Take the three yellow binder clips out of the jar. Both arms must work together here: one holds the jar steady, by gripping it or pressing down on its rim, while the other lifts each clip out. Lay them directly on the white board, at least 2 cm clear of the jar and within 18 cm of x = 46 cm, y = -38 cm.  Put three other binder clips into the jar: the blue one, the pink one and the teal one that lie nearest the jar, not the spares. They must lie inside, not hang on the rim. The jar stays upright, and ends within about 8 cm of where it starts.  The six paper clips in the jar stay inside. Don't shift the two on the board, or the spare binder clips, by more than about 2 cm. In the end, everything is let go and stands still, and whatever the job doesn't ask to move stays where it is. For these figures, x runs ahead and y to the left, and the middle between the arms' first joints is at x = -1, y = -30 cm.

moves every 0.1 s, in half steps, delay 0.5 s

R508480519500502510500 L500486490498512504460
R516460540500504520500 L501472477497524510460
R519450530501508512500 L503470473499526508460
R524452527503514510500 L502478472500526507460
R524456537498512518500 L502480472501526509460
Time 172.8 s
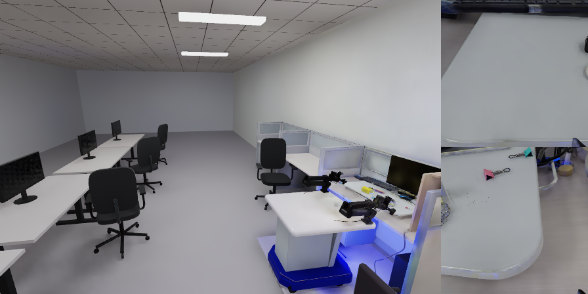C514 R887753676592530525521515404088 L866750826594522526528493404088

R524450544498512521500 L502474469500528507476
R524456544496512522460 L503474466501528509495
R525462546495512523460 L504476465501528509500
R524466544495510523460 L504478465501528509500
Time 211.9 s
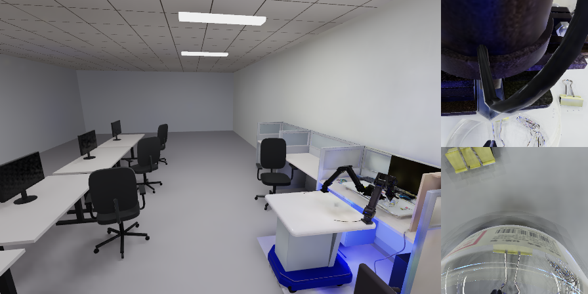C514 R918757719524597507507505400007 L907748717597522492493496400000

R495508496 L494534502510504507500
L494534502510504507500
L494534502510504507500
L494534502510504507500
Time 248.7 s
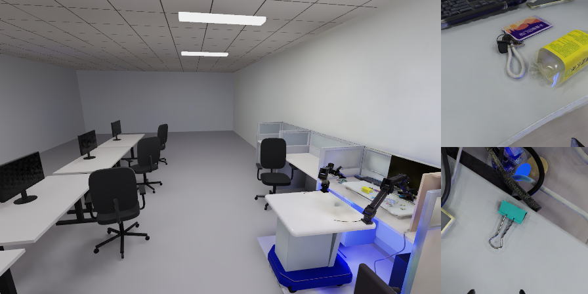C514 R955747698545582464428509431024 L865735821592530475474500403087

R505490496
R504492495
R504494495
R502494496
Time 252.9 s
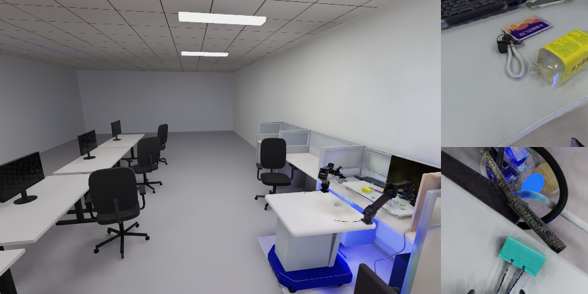C514 R965764692540583461428502430024 L865735821592530475474500403087

R501506502
R501506502501498502495
R501506502501498502495
R501506502501500502491
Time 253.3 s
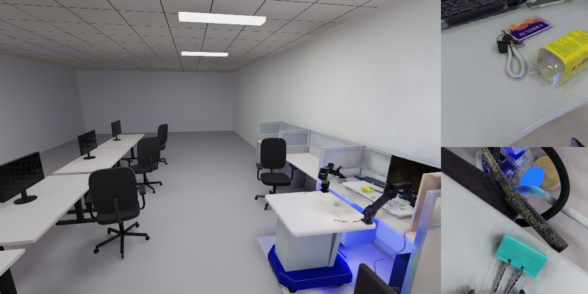C514 R965766692539583460428500430024 L865735821592530475474500403087

R501504502503500500491
R498504501501500502491
R498506501501500502492
R498506501501500502495
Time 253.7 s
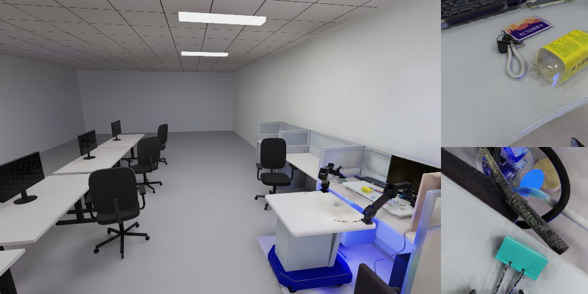C514 R965766692540582460429500430021 L865735821592530475474500403087

R500506503501500502506
R500506503
R498504501
R498504501
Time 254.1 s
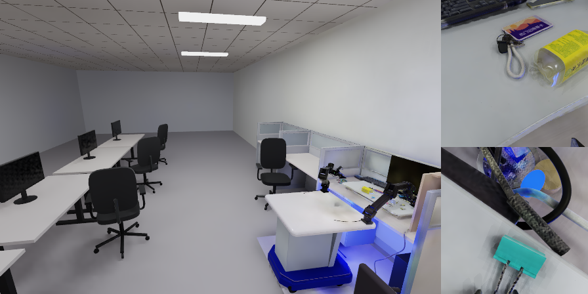C514 R965766692540582460429500430017 L865735821592530475474500403087

R498506501
R498506501
R498506501
R498506501
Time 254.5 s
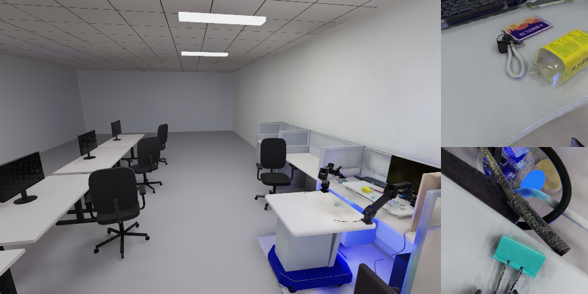C514 R965766692540582460429500430017 L865735821592530475474500403087

R498506501
R498506501
R498506501
R498506501
R498506501
R498506501
R497484502502498499514
R494464505505498496509
R477434519506500491500
R463406527505500487500
R457402533504500485500
R459412529502502486500
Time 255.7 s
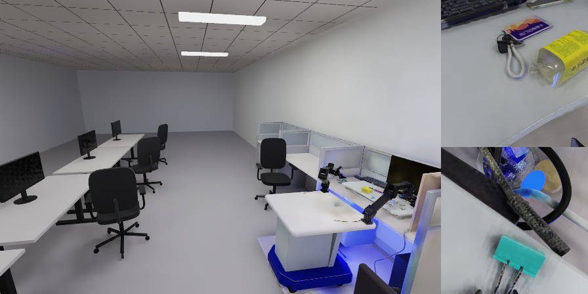C514 R965766692539582460429500430021 L865735821592530475474500403087

R477450512500504493500
R492478499
R500490493
R503494493
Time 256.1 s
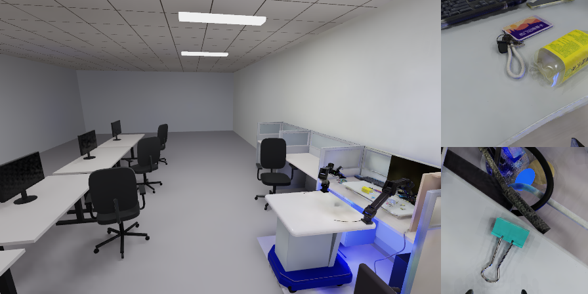C514 R959753697544582464430506429026 L865735821592530475474500403087

R504494495
R502496496
R502496496
R502496496
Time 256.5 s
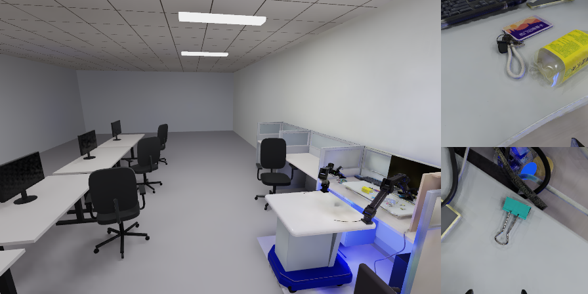C514 R955747699545582464430508429026 L865735821592530475474500403087

R504496495
R504494495
R502494496
R502494496
R504494495
R505492496
R505492496
R519512486494508492500
R536534474490514490500
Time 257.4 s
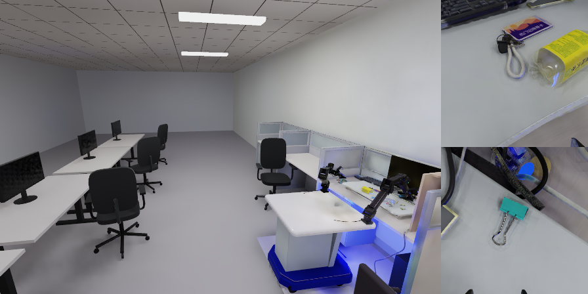C514 R955747699545582464429507430026 L865735821592530475474500403087

R544550466487518489500
R543546467489518488500
R532522477491514487500
R527516483492510489500
R521516485493508490500
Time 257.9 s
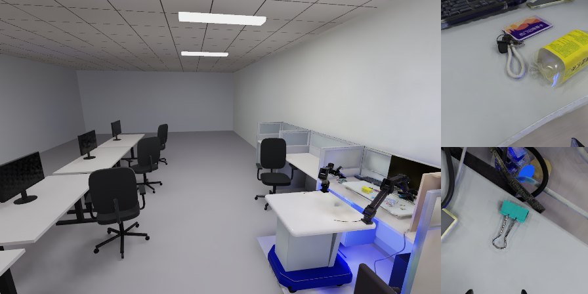C514 R958750697545580461427507432026 L865735821592530475474500403087

R516516488495508494500
R511514492496506495500
R505514494494504499500
R505510494
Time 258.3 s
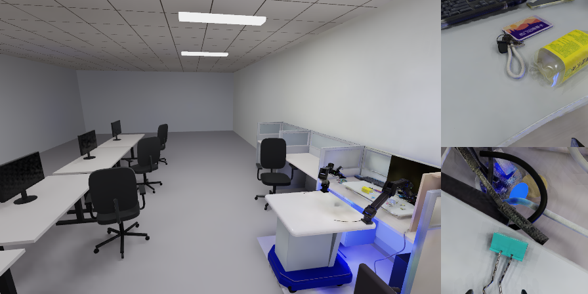C514 R963759692544576452422506438026 L865735821592530475474500403087

R503510493
R504506495497502500500
R505504496
R502506496
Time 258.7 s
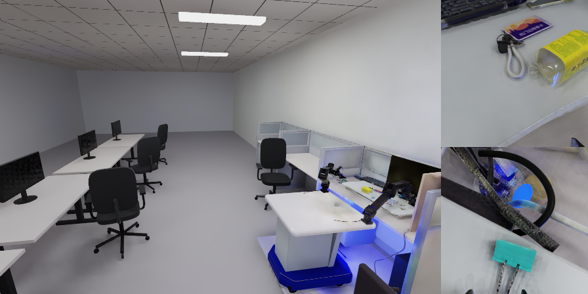C514 R965763692544575451421506439026 L865735821592530475474500403087

R502506496
R502506499
R500506500503500500495
R500506500503500500495
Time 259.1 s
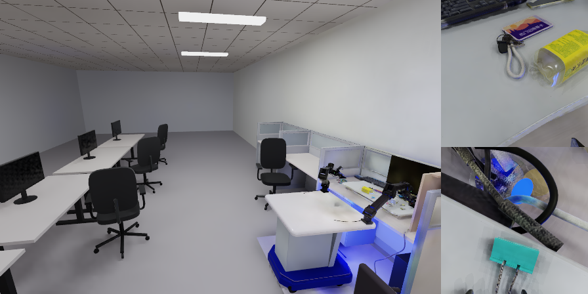C514 R965766692543575450421505439026 L865735821592530475474500403087

R501506502503500500491
R501506502503500500491
R501506502503500500491
R502506503503500500493
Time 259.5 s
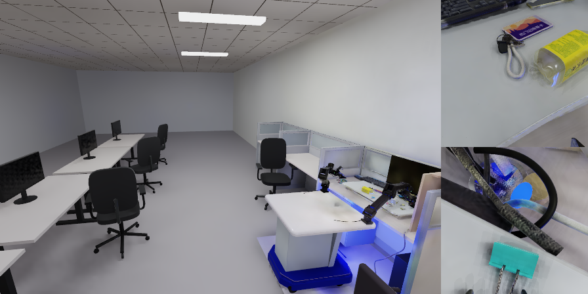C514 R965766691543574448420504440024 L865735821592530475474500403087

R501504504503500500494
R500504503503500500494
R500506503503500500495
R500506503503500500506
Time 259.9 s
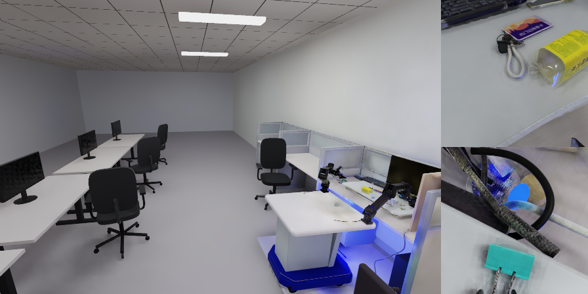C514 R965766691543574448420504440013 L865735821592530475474500403087

R500506503
R500504503
R500506503
R500506503
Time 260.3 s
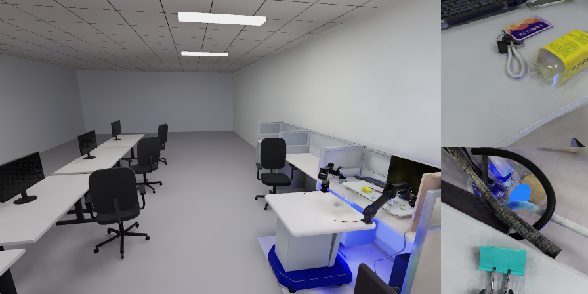C514 R966766691543574448420504440012 L865735821592530475474500403087

R500506503
R500506503
R500504503
R500504503
R500506503
R500506503
R500506503
R500504503
R500506503
R500484503503498498500
R500462503504498495500
R500432503507492493500
R502402499506488488500
R496394505509482491500
R484404512508478497500
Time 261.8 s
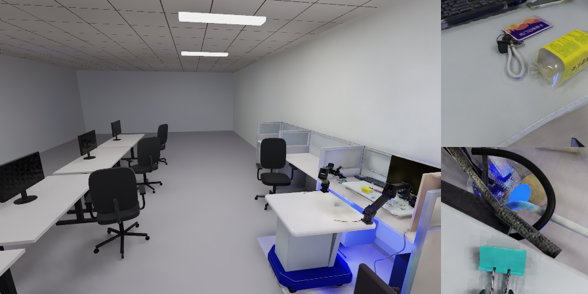C514 R965766691543574448420505440012 L865735821592530475474500403087

R462434522505472511500
R448450527506470518500
R440468533505468524500
R437474536504468526500
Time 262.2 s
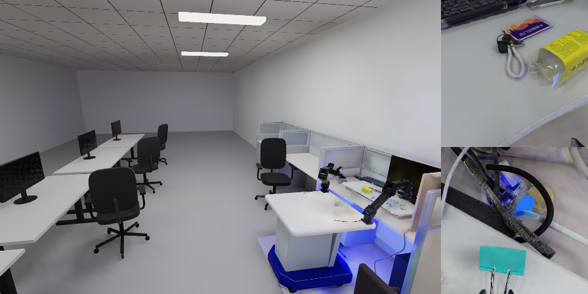C514 R965752692549575456425511435012 L865735821592530475474500403087

R435480537504470522500
R431484537503470518500
R448484530504476509500
R451486531506476508500
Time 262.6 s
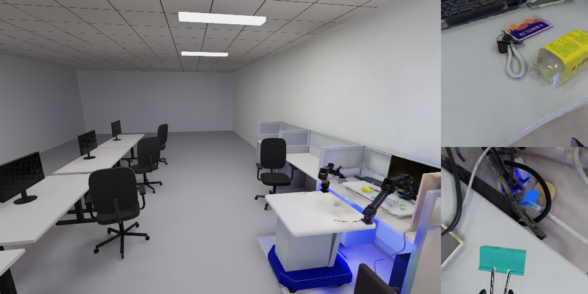C514 R957743696547582469436508424012 L865735821592530475474500403087

R444490535505472511500
R452488529504476509500
R448488535503474508500
R441492535503472510500
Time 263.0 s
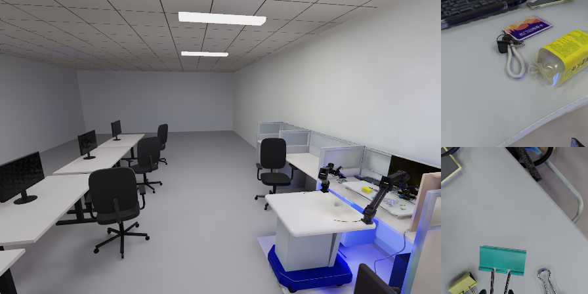C514 R944741703539589479450502413012 L865735821592530475474500403087

R449490532504476509500
R447492533503476510500
R440494533499472513500
R447494529500474510500
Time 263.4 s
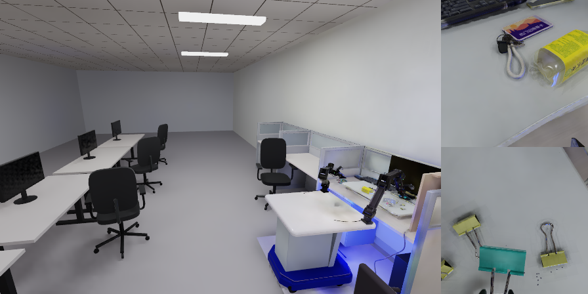C514 R934741708534593487464501407012 L865735821592530475474500403087

R454518525500476510500
R459540522501476512500
R477532516500482507500
R498532511501488502500
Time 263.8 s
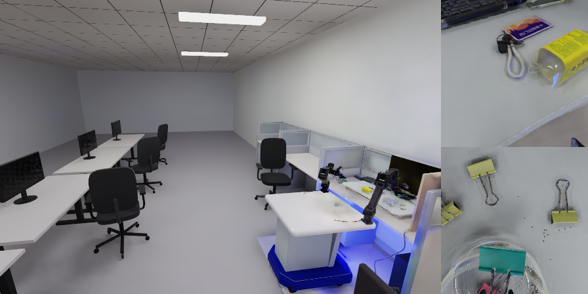C514 R923740715528596494479500402012 L865735821592530475474500403087

R508540504502492499500
R508544501502492499500
R510530503503494498500
R514520502502496496500
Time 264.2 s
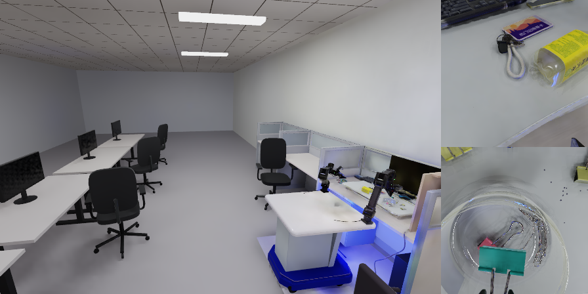C514 R914746718519598497493498400012 L865735821592530475474500403087

R514516502
R514516499
R512518499
R510516500
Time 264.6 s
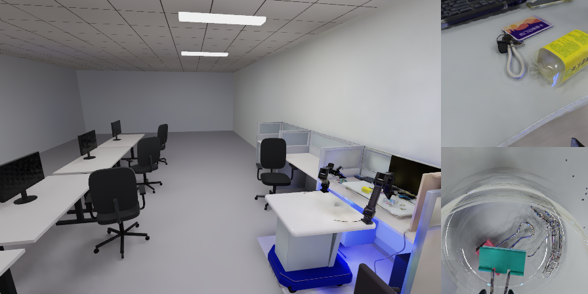C514 R914755719518598498498499400012 L865735821592530475474500403087

R510514500
R510512500
R510512500
R507508500
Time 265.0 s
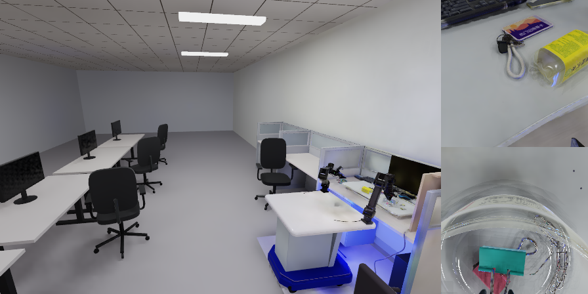C514 R916758718518598499498499400012 L865735821592530475474500403087

R506504501
R504500502
hold
hold
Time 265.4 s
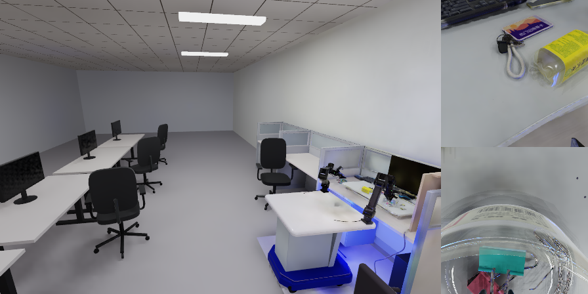C514 R917761718519598499498499400012 L865735821592530475474500403087

hold
hold
R503500500500498500514
R502500499500498500508
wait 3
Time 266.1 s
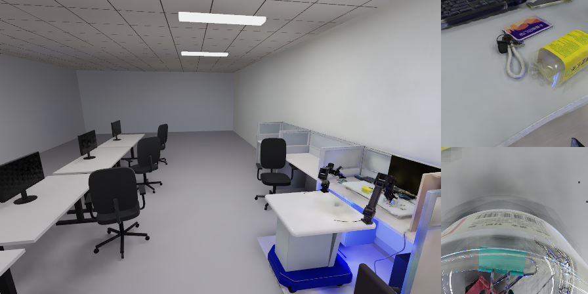C514 R918761718519598499498499400012 L865735821592530475474500403087

hold
hold
R497466500
R493436500
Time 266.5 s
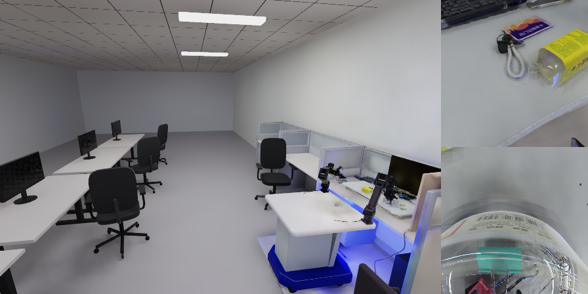C514 R918761718519598499499499400021 L865735821592530475474500403087

R486416508499492496500
R478412511498484494500
R462440530499474491505
R449472542499470488505
R461492535499476491500
R468496538500478490500
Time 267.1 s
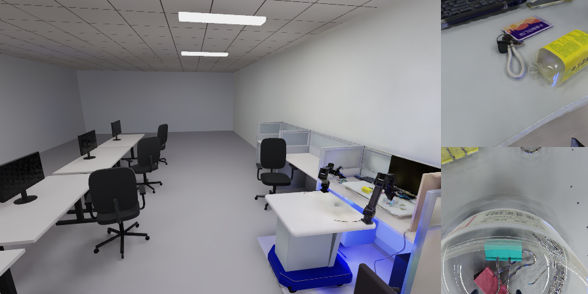C514 R918752719520598500500500400021 L865735821592530475474500403087

R464498543501476487500
R466498539501478487500
R467498543503478488500
R469500539503478488500
